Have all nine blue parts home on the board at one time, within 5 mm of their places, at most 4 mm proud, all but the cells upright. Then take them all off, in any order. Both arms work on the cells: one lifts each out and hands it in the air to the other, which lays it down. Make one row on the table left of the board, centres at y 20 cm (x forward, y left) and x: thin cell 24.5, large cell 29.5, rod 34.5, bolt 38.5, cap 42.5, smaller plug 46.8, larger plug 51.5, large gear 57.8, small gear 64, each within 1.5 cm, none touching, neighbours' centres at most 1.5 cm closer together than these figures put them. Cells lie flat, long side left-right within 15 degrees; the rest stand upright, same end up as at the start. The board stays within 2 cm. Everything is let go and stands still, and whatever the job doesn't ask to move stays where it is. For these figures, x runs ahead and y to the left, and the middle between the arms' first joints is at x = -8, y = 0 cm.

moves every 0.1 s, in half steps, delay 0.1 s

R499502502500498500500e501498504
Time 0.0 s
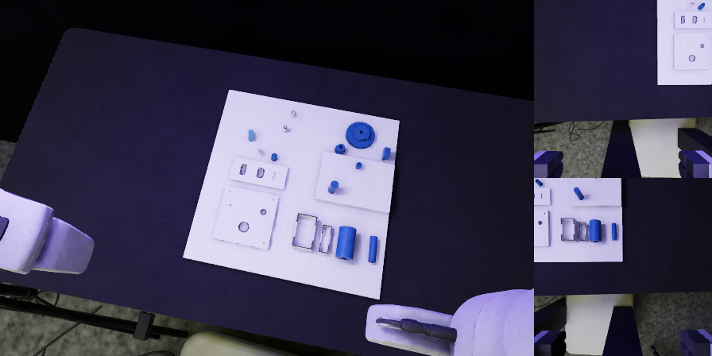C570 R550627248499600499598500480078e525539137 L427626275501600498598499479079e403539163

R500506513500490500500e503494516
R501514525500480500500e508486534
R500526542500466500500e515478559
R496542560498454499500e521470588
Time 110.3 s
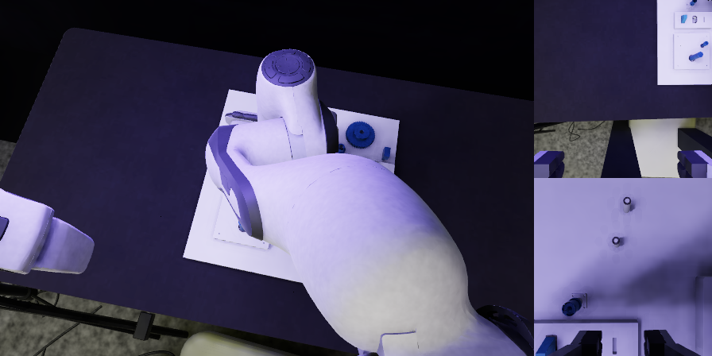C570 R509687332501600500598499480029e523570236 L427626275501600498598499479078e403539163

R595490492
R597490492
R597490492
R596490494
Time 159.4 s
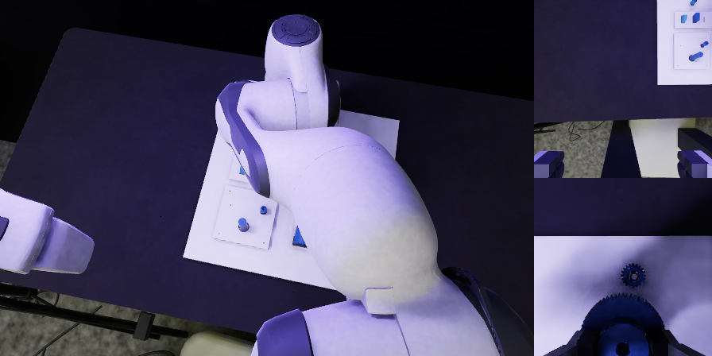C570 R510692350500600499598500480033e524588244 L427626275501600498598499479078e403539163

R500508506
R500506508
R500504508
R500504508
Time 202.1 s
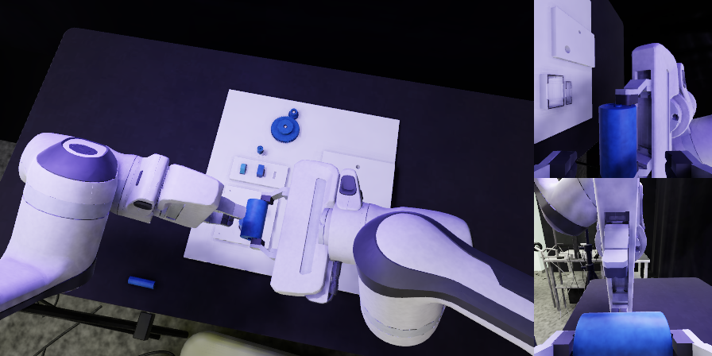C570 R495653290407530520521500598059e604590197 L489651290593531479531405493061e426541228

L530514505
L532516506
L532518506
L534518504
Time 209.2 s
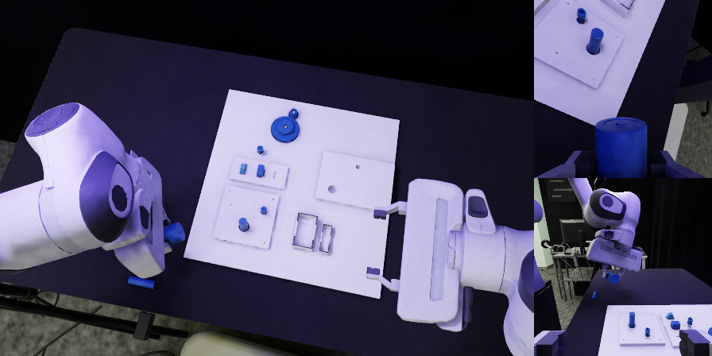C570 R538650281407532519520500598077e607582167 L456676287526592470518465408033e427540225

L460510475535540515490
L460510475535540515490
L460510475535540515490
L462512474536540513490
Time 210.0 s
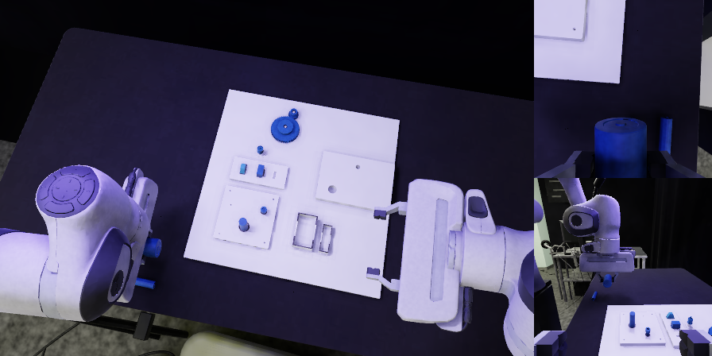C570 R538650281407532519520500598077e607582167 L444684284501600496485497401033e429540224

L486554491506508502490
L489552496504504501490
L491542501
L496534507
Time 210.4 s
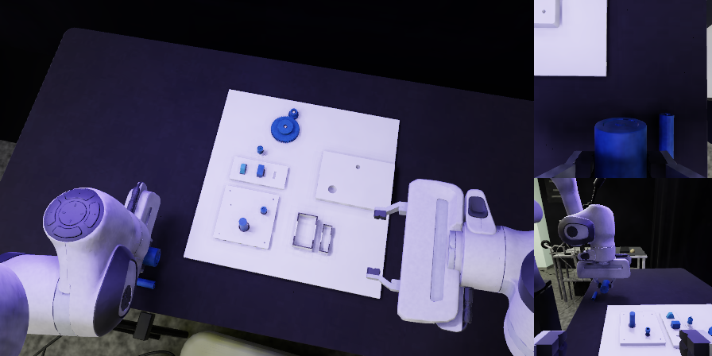C570 R538650281407532519520500598077e607582166 L443691282499600499480499402033e432543228

L499526510
L499522510
R497498501 L498522508
R497498501 L498516508
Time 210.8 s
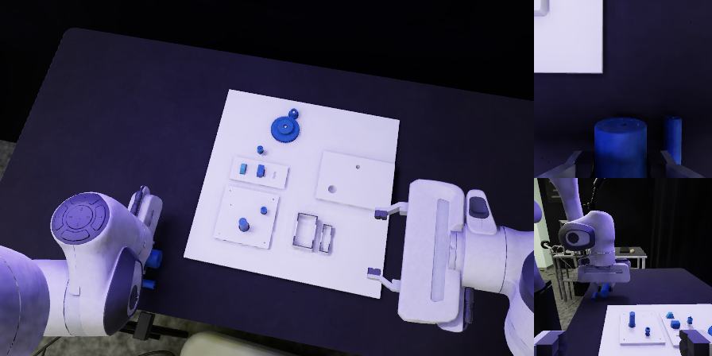C570 R538650281407531519520500598077e607582166 L443695282499600499480498402033e434545232

L498512508
L498506508e491506516
L498504508e490504512
L498502508
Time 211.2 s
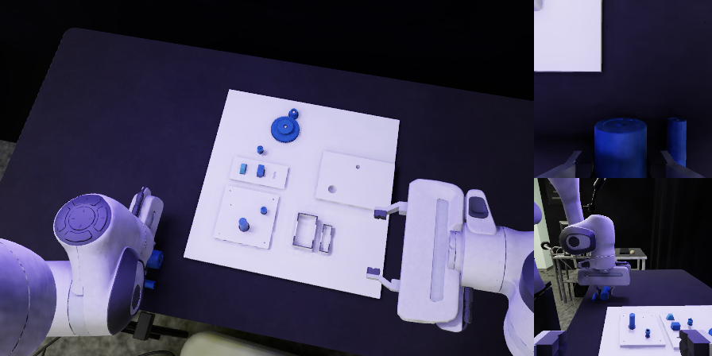C570 R538650281407531519520500598077e607582166 L443696282499600499480498402033e434547234

L498502508
L498502506
L499504502
L499506502
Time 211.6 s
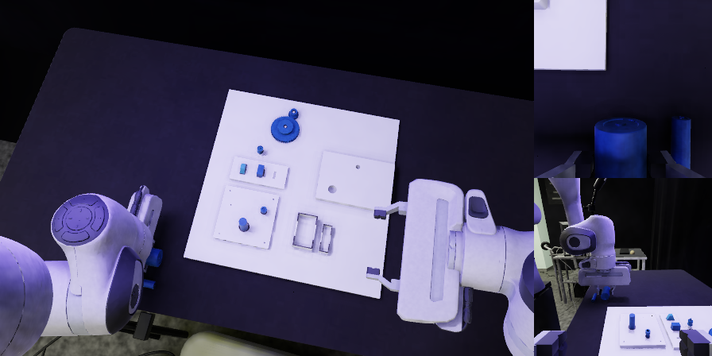C570 R538650281407530519520500598077e607582166 L442696282500600500481500402033e433547235

L499506502
L499506502
L499506502
L499504502
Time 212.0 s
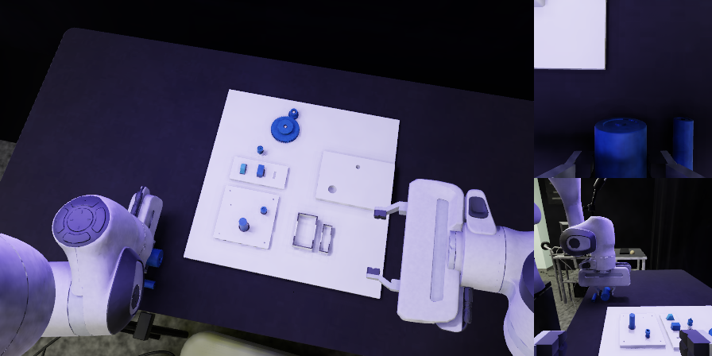C570 R538650281407530519520500598077e607582166 L442697282500600500481500402033e433547236

hold
hold
hold
hold
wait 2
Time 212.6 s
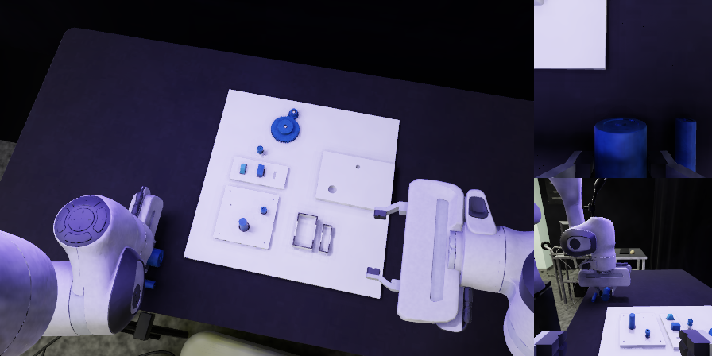C570 R538650281407531519520500598077e607582166 L442697283500600500481500402033e433548236

L500502500
L500504500
L500506500
L500506500
L500506500
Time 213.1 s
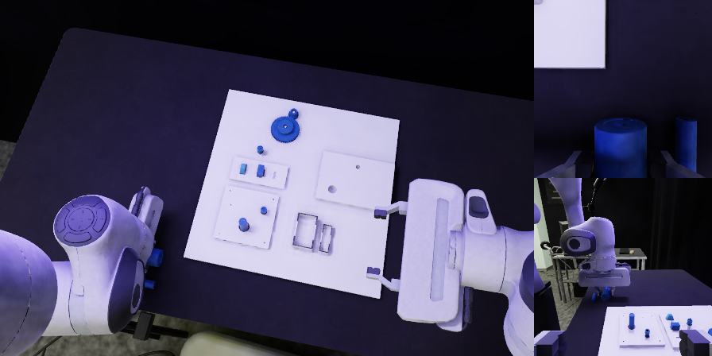C570 R538650281407531520521500598077e607582166 L442698283500600500480500402033e433548237

hold
hold
hold
hold
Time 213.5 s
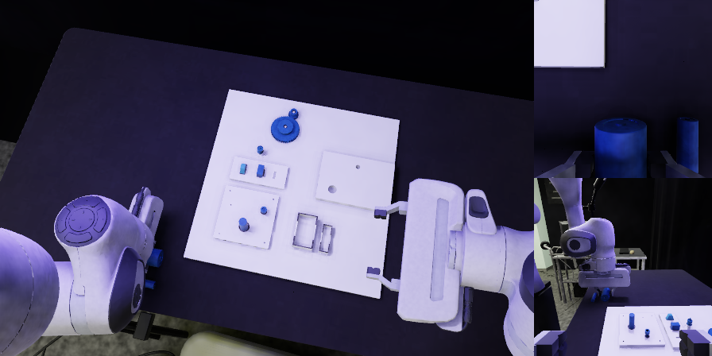C570 R538650281407531520521500598077e607582166 L442698283500600500480500402033e433548237

L498496499
L494492498
L494492498500500500514
L494492498500500500513
L494492498500500500512
L494492498
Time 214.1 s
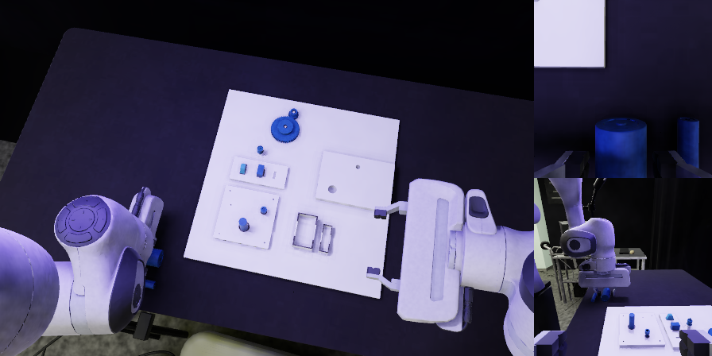C570 R538650281407531520521500598077e607582166 L442698283500600500480500402044e433548237

L494492498
L496492499
L497478495
L499466491
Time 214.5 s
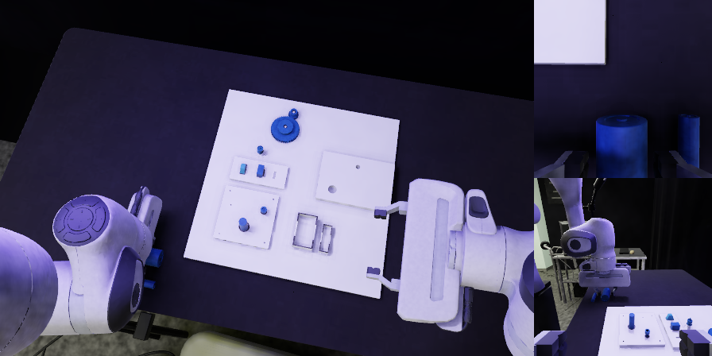C570 R538650281407531520521500598077e607582166 L441698283500600500480500402045e433548237

L504428489
L509396484
L526398483499484497500
L544414480497466495500
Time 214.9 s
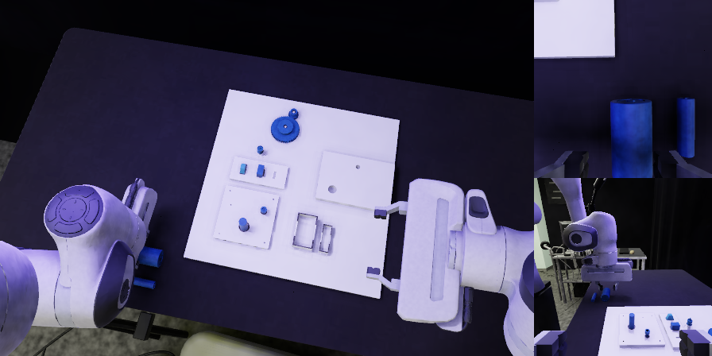C570 R538650281407531520521500598077e607582166 L440691286498600501479501402045e432545232

L557446480497454495500
L559474485497448497500
L559492493496446499500
L560500502496446501500
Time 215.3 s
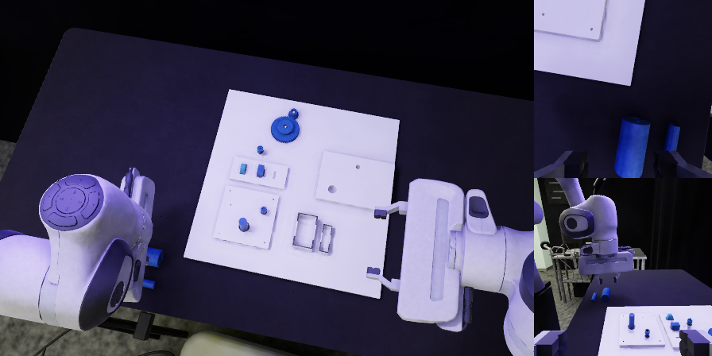C570 R538650281407531520521500598077e607582166 L447682285500600502500502400045e429539222

L562502511496444501500
L564504516497442501500
L564510518497442501500
L564514518497440503500
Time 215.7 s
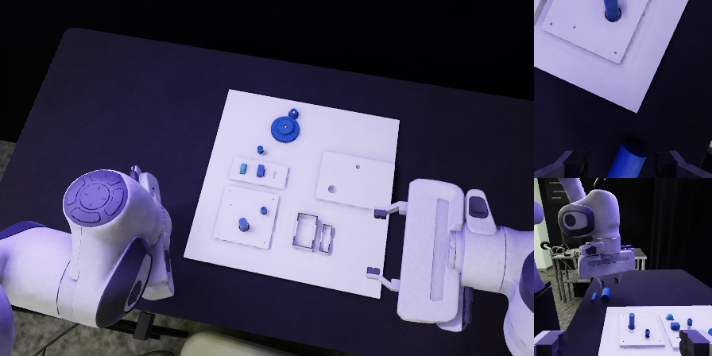C570 R538650281407531519521500598077e607582166 L455681287501600502526501403045e431540221

L564516518495440503500
L565516520495440503500e550522515
L565514520497442503500e548524513
L566514518497442501500
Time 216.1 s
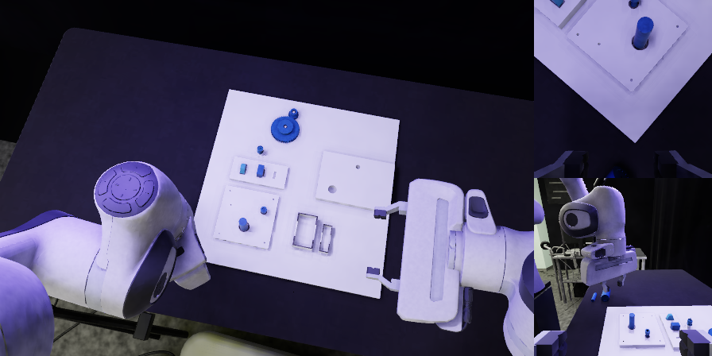C570 R538650281407531520521500598077e607582166 L463681289501600502551501414045e436541222

L566514516496442501500
L569514515496442501500
L571514514496440501500
L571514516495440503500
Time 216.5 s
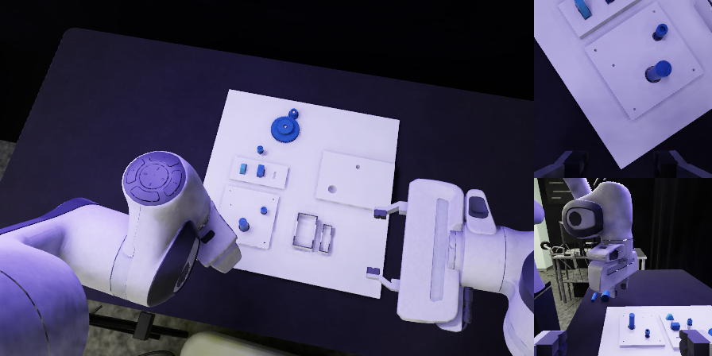C570 R538650281407531520521500598077e607582166 L470681292501600502573500431045e440543223

L571516516497440503500
L570516518497442503500
L566518516497442501500
L558518514497446501500
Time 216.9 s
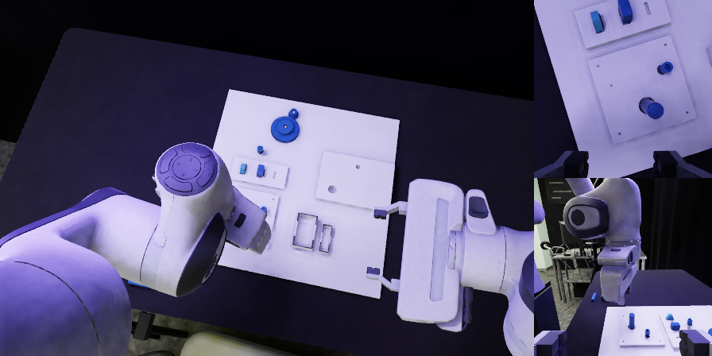C570 R538650281407531520521500598077e607582166 L479681295501600501589500454045e446546223

L545518510497458501500
L538522506497468501500
L530524503496474501500
L529526501496478501500
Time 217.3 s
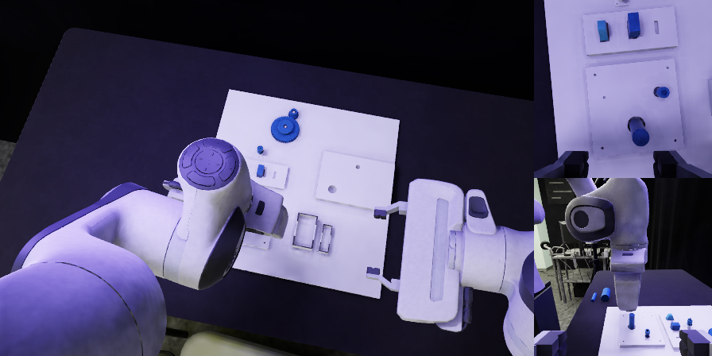C570 R538650281407531520521500598077e607582166 L484682297500600502596500471045e450549223

L528524498496482501500
L526526496497486501500
L525528493497488501500
L525532493497490501500
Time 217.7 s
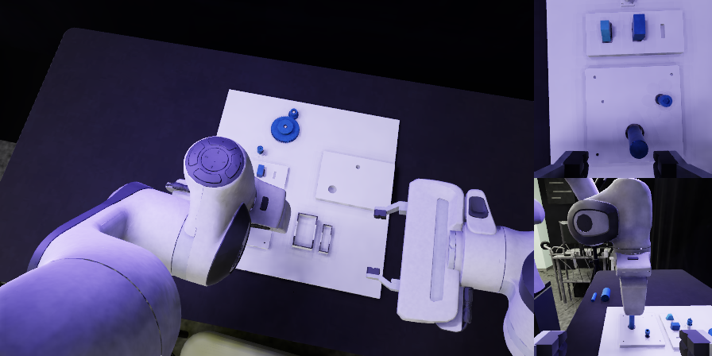C570 R538650281407531520521500598077e607582166 L485684298500600501597500476045e452551224

L523528493497492501500
L523522493498492499500
L521516494498492499500
L521514494498492499500
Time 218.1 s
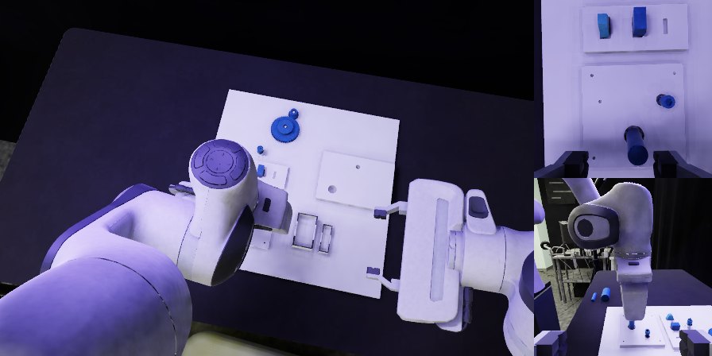C570 R538650281407531520521500598077e607582166 L485686298499600501597501477045e454552224

L521512494498492499500
L519512493498492499500
L517512493
L513510493
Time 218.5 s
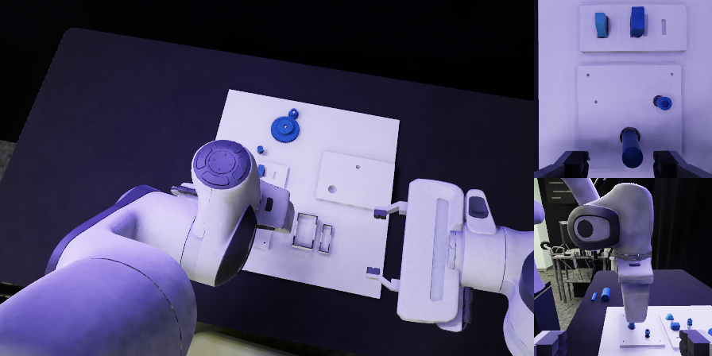C570 R538650281407531520521500598077e607582166 L487687298500600501598500479045e455553224

L508506496
hold
hold
L496494501
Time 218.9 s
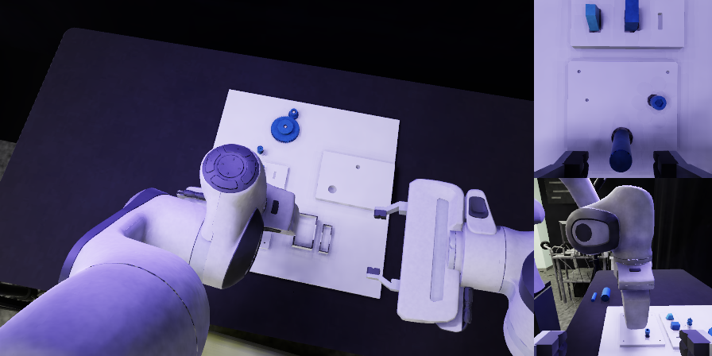C570 R538650281407531519521500598077e607582166 L489688297499600500598501480045e457554224

L496494501
L496494501
L496496501
L498496499
L498496499
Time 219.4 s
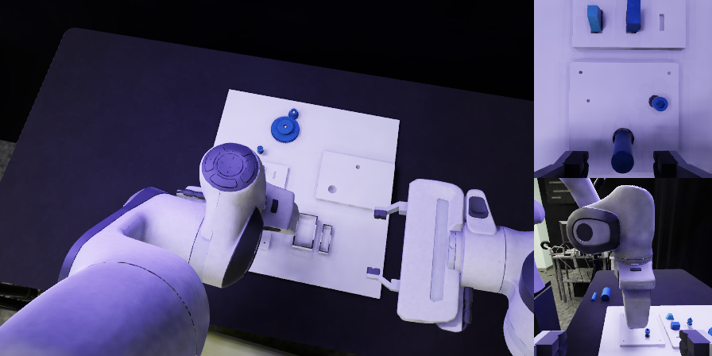C570 R538650281407531519521500598077e607582166 L488688297499600500598501481045e457554224

L499496497
L499496497
L499496497
L499496497
L499496497
L499496497
L499496497
L499496497
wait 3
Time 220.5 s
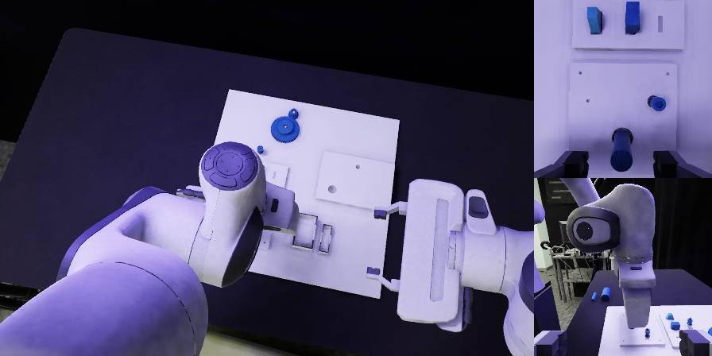C570 R538650281407531519521500598077e607582166 L488688297499600500598501481045e456554224

L496500499
L496500499
L498502499e499500502
L501506498e501502504
L503506499500502500500e501504504
L504506501e501504504
L504506501
L504506501
L504506501
L504506501
L504504501
L503504503
L501502504
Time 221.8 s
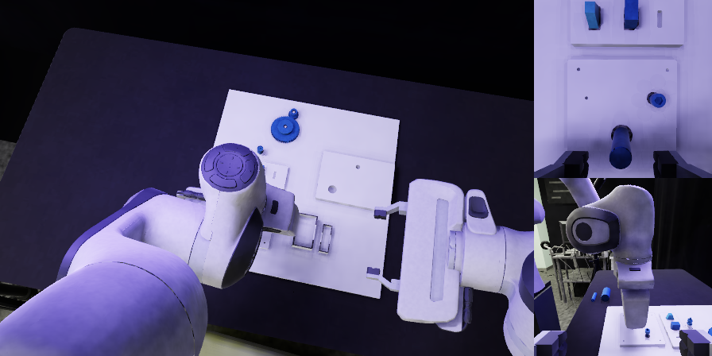C570 R538650281407531519521500598077e607582166 L488688297500600499598500480045e456553225

L500502506
L502502507
L503502505
L503502505
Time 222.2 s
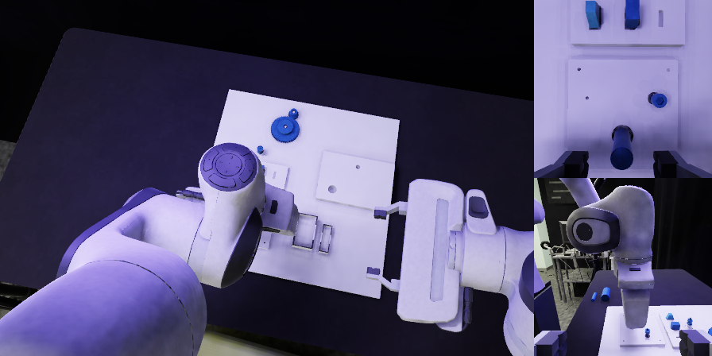C570 R538650281407531519521500598077e607582166 L488688297500600499598500480045e456554225

L503502503
L501502503
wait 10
L499512502
L499520502
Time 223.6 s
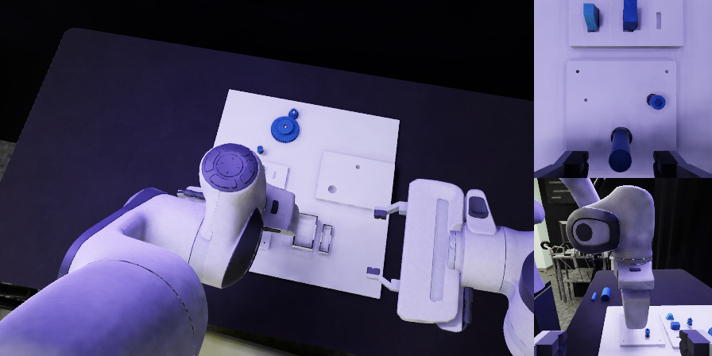C570 R538650281407531519521500598077e607582166 L489688297500600500598500480045e456554225

L501522503
L502524501
L504524501
L504522501
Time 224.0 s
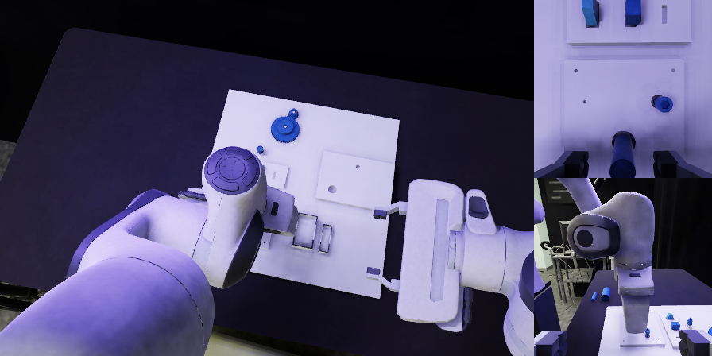C570 R538650281407531519521500598077e607582166 L488691297498600500598502479045e458555226

L504520501
L504514499
L504508499
L504502499
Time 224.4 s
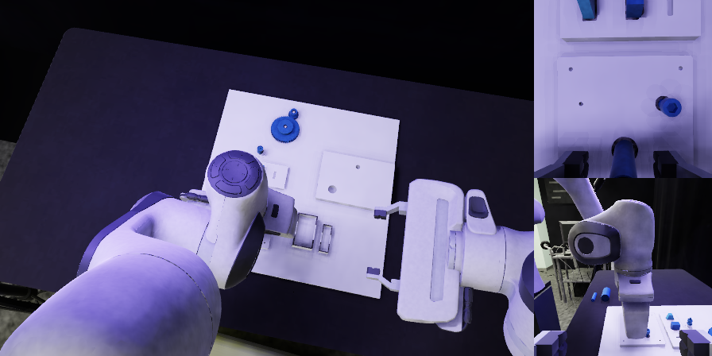C570 R538650281407531519521500598077e607582166 L488694297497600500598503479045e459557227

L504500499500498494500
L504498499500498494500
hold
hold
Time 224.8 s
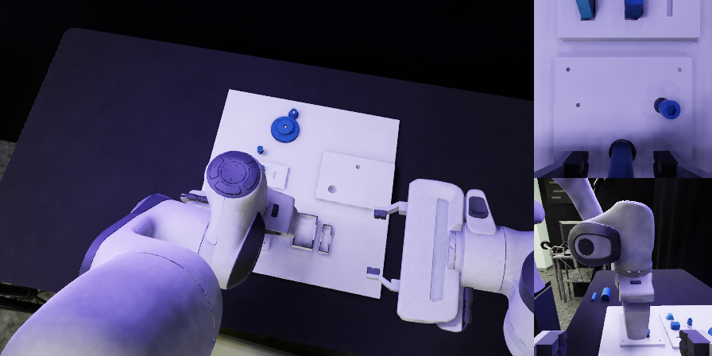C570 R538650281407531519521500598077e607582166 L488695298499600501598501480045e459558228

hold
hold
hold
L501498498500500500460
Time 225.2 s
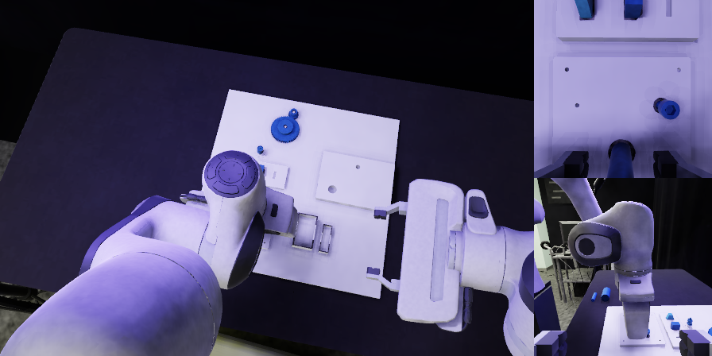C570 R538650281407531519521500598077e607582166 L489695298500600500598500480045e459558228

L501498498500500500460
L501498498500500500471
L501498498500500500485
L499498497500500500485
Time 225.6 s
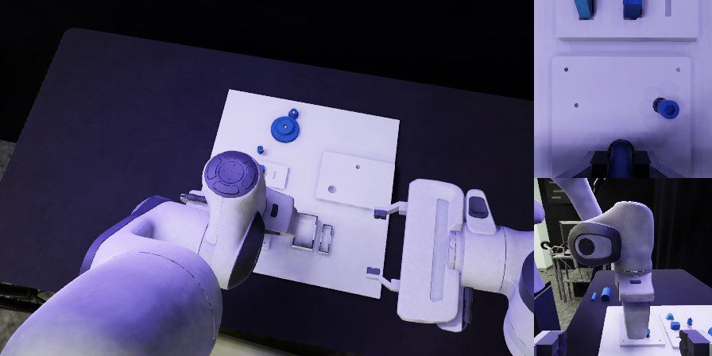C570 R538650281407531519521500598077e607582166 L489695298500600500598500480015e459557228

L499498497500500500485
L499500497
L499504497
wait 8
L497496497
L495490494
L495482494
L495474494
L495464494
L495454494
L481436494
L466422494
L438432491
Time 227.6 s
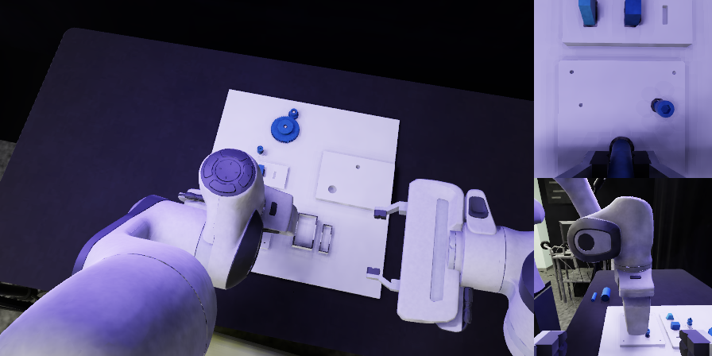C570 R538650281407531519521500598077e607582166 L489693298501600501598499480015e458556227

L415448484
L402466478
L396478476495504503490
L395482482
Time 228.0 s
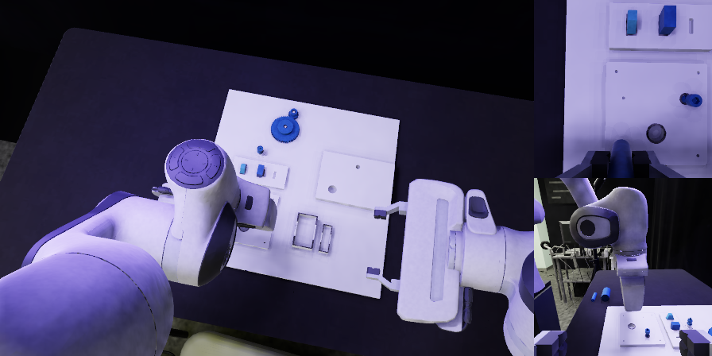C570 R538650281407531519521500598077e607582166 L477686298501600501598500481015e451550225

L398482485
L399480487
L402478486
L404478487
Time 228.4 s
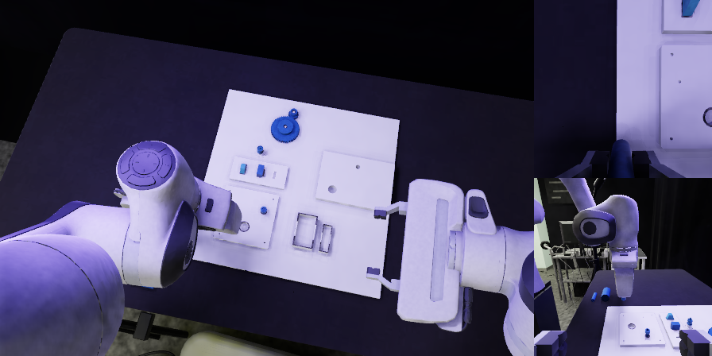C570 R538650281407531519521500598077e607582166 L462686297499600500598501480015e446548226

L416496486
L430508489
L445518489
L467516492
